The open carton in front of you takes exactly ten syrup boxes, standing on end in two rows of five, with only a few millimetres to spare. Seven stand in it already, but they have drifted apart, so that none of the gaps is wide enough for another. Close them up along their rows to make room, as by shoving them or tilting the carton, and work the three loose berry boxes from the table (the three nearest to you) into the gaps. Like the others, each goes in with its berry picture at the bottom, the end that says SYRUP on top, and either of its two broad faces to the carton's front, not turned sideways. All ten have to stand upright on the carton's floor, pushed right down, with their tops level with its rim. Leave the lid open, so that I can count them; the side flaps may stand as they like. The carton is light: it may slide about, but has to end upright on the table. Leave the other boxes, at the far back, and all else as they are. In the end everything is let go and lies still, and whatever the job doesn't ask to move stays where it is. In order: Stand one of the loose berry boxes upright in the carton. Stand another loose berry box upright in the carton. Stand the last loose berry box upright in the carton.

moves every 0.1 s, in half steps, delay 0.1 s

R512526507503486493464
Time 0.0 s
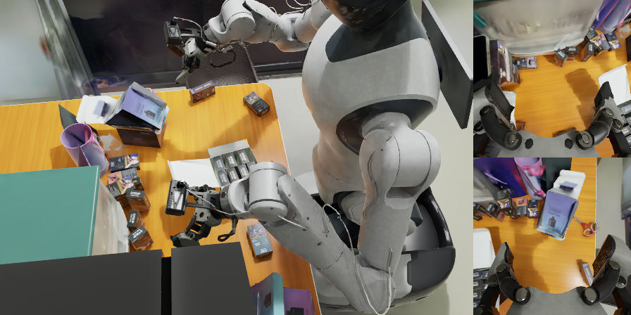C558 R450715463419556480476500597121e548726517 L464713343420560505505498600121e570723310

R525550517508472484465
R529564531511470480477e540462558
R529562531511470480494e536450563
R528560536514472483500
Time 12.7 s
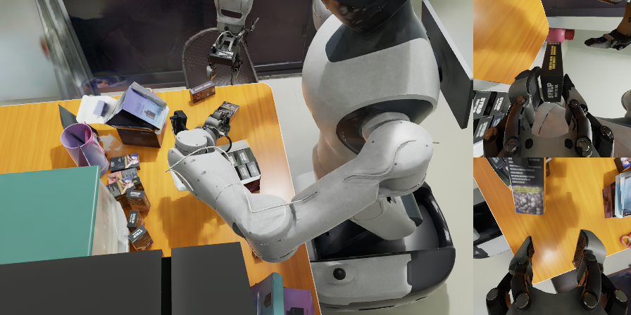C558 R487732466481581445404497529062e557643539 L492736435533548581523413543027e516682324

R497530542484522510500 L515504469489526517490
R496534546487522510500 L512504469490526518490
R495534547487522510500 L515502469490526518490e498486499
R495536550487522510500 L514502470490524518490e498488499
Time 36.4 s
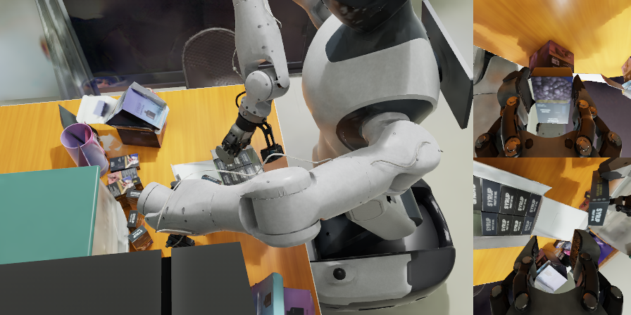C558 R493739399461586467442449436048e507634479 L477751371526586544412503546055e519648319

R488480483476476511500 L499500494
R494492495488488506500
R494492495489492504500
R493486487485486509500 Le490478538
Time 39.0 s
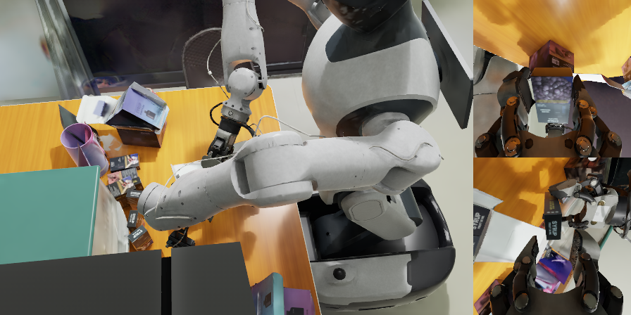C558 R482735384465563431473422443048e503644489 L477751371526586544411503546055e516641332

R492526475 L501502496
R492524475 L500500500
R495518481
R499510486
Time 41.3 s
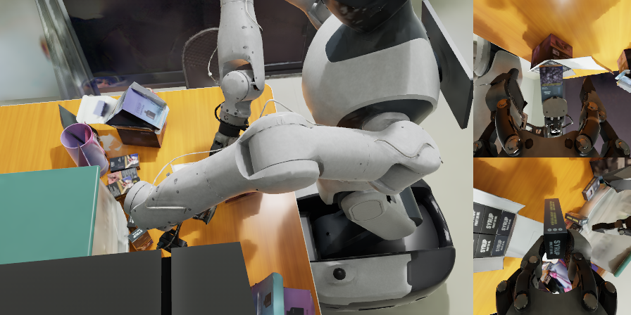C558 R486738389474581447448442437026e504643488 L473739365526586544412503547081e518634336

R520480539517518475490
R518484538516518474490
R518488538517518473490
R518490541519518474490
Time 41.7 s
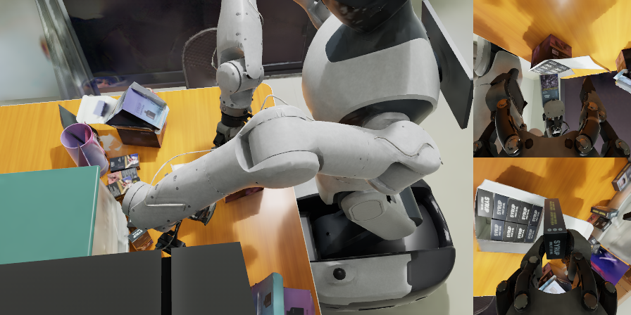C558 R492736397487592462429465439026e506639490 L473739364526586544412503546081e518633338

R518496541519518474490e502498504 Le498496519
R520502539519516474490e499502502 Le497496523
R521510538517518473490
R521516540519518474490
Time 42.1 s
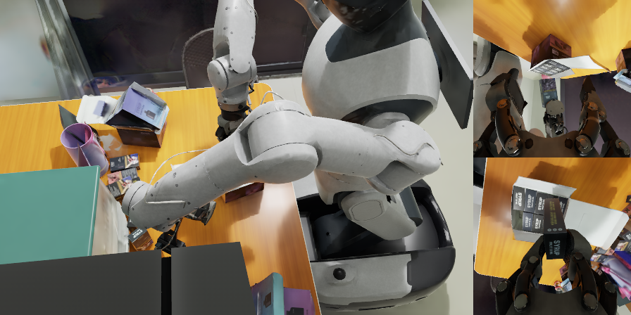C558 R497736405501597474418486444026e507638490 L473738365526586544412503547081e518633340

R520518539517516475490
R516516534515512479490
R514514527514510483490
R506508515508506491490 Le498498519
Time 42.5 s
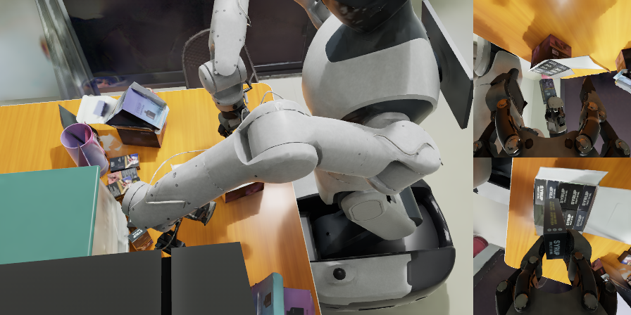C558 R501739413517598485412508454026e506638489 L473738364526586544412503546081e518633340

R506508512505504494490e495510503 Le496498520
R509508515506506489490
R508506512506506489490
R504506511505506494490
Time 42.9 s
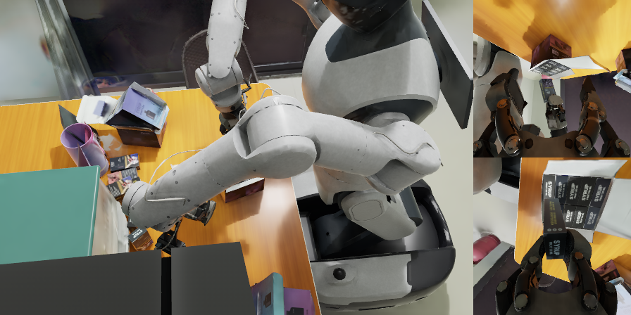C558 R504740416523597490411517458026e506639488 L473738364526586544412503547081e518633343

R507506511505504494490
R506506512505504494490
R504506511503504493490
R504506508502504494490
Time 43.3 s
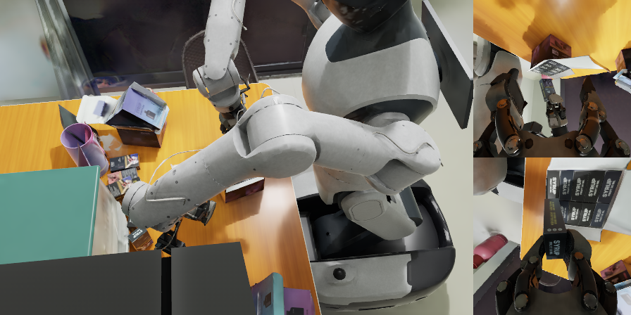C558 R505741418528596493410524463026e505640488 L473738364526586544412503546081e517633343

R501504506 Le499500514
Le497500513
hold
hold
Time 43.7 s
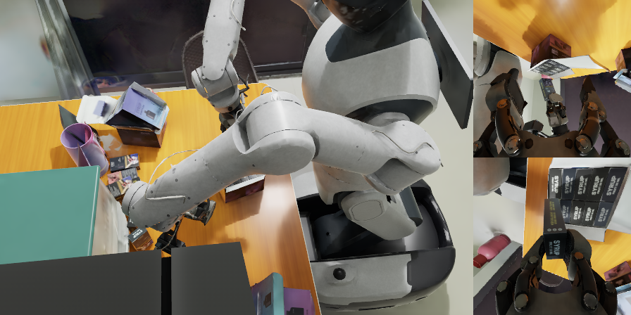C558 R505742419530595493410525464026e505640488 L473738365526586544412503546081e517633344

hold
hold
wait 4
R505510504504496501490
R508518506506494502490
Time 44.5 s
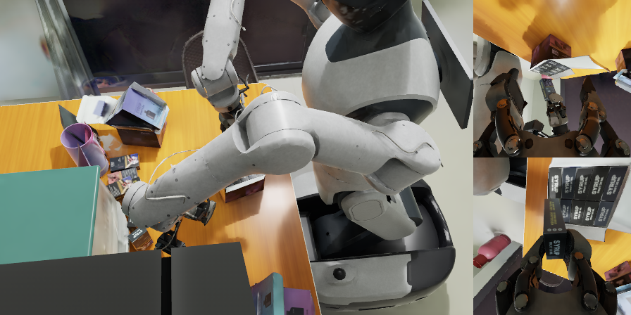C558 R505742420530595493410526464026e505640488 L473738364526586544412503546081e517633345

R506522508504496501490
R505520507
R503520503
R503518500
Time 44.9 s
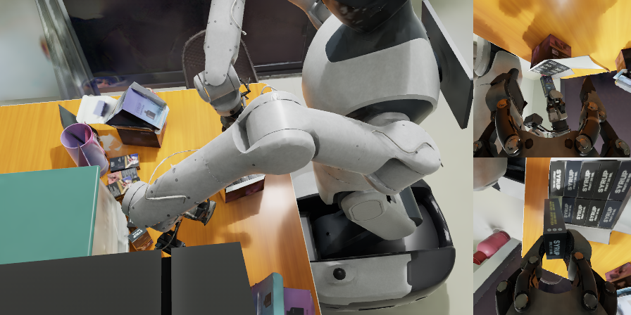C558 R506746421529596496411526463026e504642486 L473738364526586544412503546081e517633345

R502514501
R497510503
R495506503
R493504505
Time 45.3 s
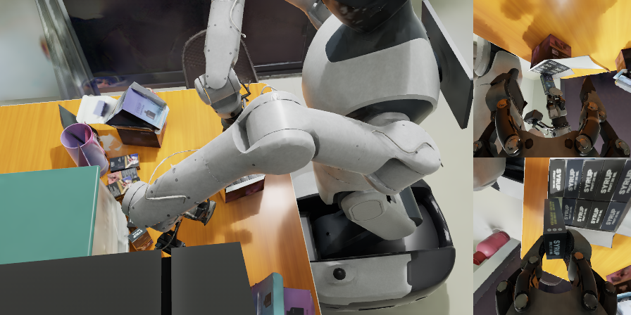C558 R506748421530595496411526463026e503643486 L473738364526586544412503546081e517633345

R493506499505500504490
R492508494511500506490
R498508493511500512490
R501508496507500516490
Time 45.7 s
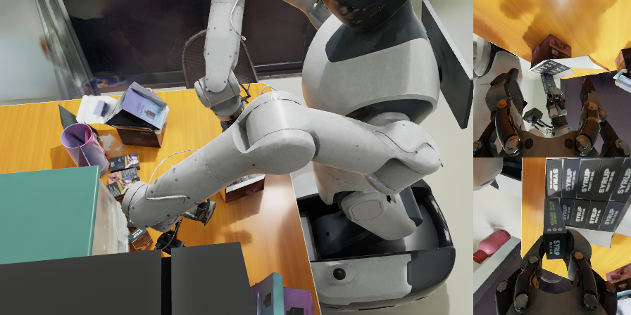C558 R506749421529596499411526464026e503643484 L473738364526586544412503546081e517633345

R511510499502498523490e502494494
R518514500500498528490e504494498
R523522501499498527490
R521530499498498524490
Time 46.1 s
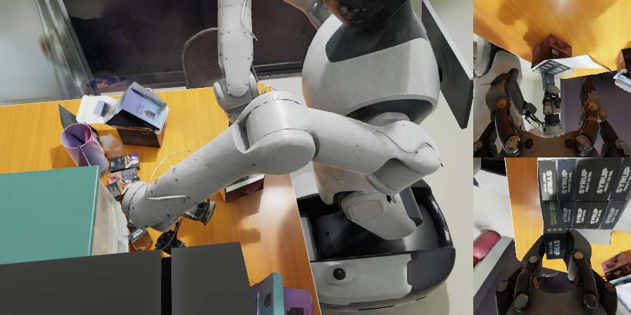C558 R507752420510600501407510466026e503641481 L473738364526586544412503546081e517633345

R519536502499498520490
R516538503499498514490
R513536503499498507490
R512534502499498504490
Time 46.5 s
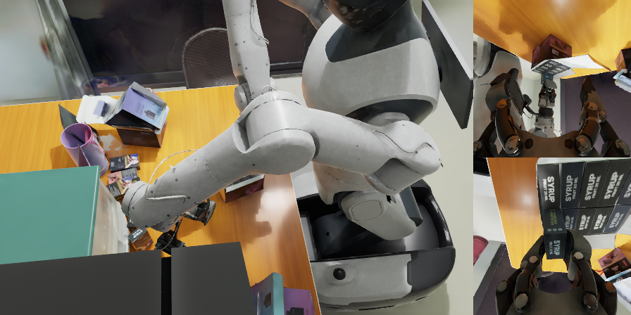C558 R510759420496600500406496466026e502643477 L473738364526586544412503546081e517633345

R506528499e490526497
R506522499e490524500
R503510500498500499516
R503502500500500500516
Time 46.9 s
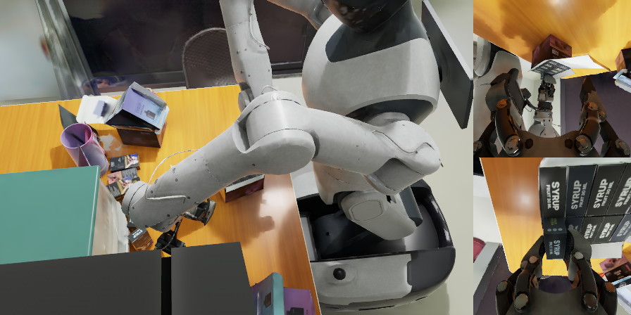C558 R510764421494600500406494465027e501647476 L473738364526586544412503546081e517633345

R503502500500500500513
hold
hold
hold
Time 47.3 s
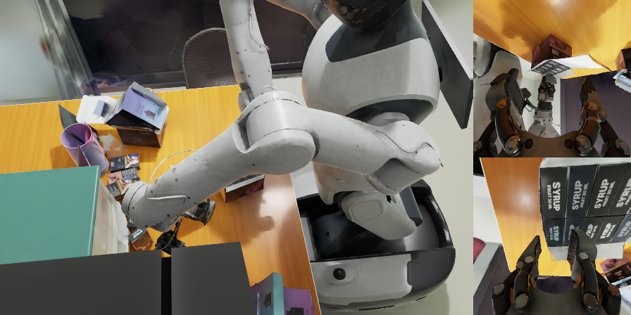C558 R511764421494600500406495466040e501646476 L473738364526586544412503546081e517633345

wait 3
R488468496
R476436491
R463416485499500502539
R460412486499500502539
R457406483497502503525e518472538
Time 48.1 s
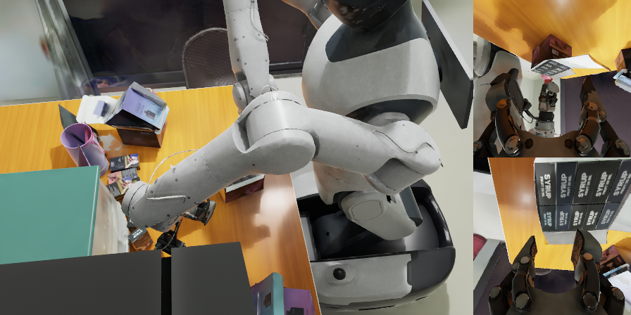C558 R507753419496600501407497464063e504641480 L473738364526586544412503546081e517633345

R458402482497502503507e517478537
R476440485
R488478493
hold
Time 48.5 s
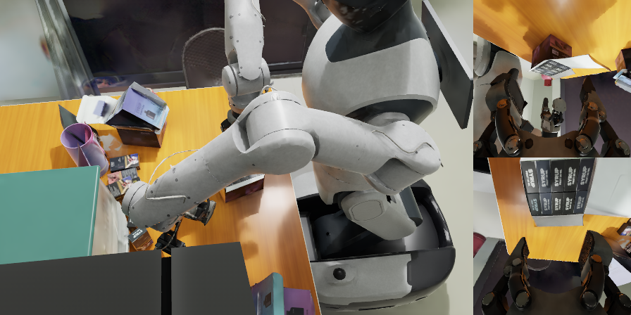C558 R501739417495600499407495465078e506636485 L473738364526586544412503546081e517633345

hold
hold
hold
hold
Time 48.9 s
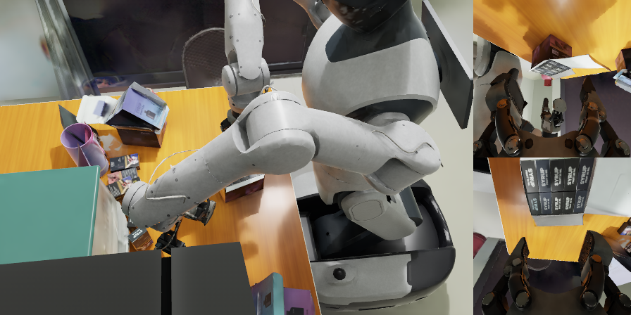C558 R501738417495600500406495465078e506636485 L473738364526586544412503546081e517633345

hold
hold
hold
hold
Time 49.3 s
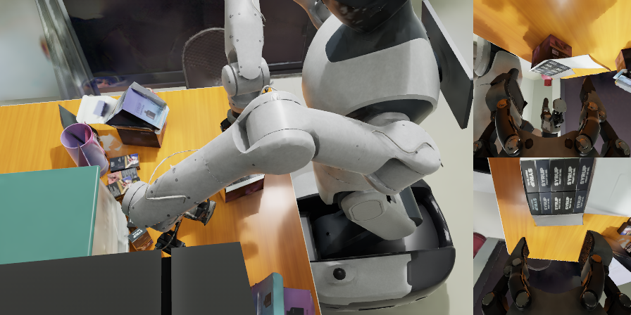C558 R501738417495600500406495465078e507636485 L473738364526586544412503546081e517633345

hold
hold
hold
hold
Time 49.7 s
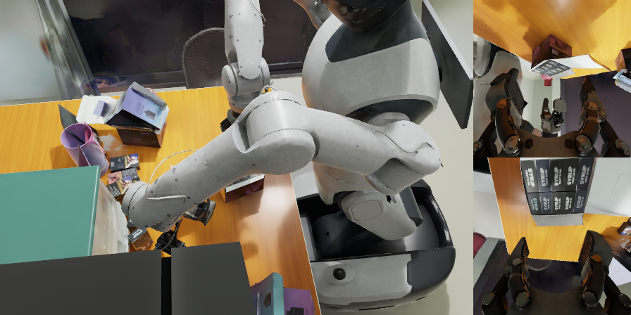C558 R501738417495600500406495465078e507636485 L473738364526586544412503546081e517633345

done
